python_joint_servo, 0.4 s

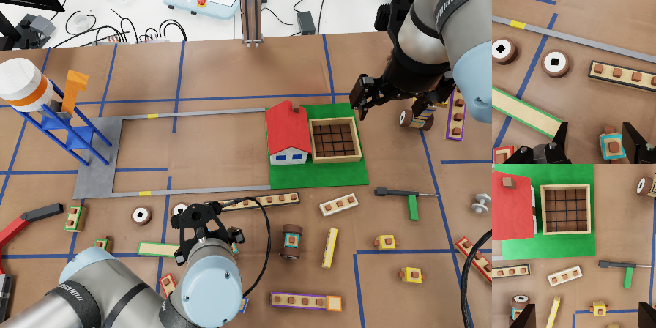R joints 91 -90 91 -93 -92 0, 502 -246 335, 2 -4 -100, 1 -100 4, 87. L joints -126 -88 -135 -32 113 -52, 332 98 128, 41 18 -89, 33 -94 -3, 51. Camera 192 -19 828, 41 5 -91, 0 -100 -5
right.servo_j([1.580, -1.567, 1.582, -1.631, -1.603, -0.004])
right.gripper.move(0.087)
left.servo_j([-2.198, -1.530, -2.362, -0.564, 1.968, -0.904])
left.gripper.move(0.051)

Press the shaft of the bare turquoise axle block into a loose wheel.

left.servo_j([-2.300, -1.630, -2.377, -0.473, 2.048, -1.051])
